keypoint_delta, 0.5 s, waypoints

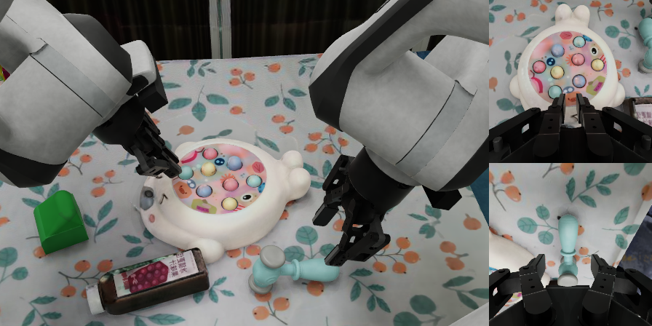R 112 647 455, -41 91 -7, 17 0 -99, 56. L -110 634 576, 45 88 13, 28 0 -96, 15. Camera 746, 0 74 67, 100 0 0

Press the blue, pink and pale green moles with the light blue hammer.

R499500499503500498501500506 L503508503498500510503500492
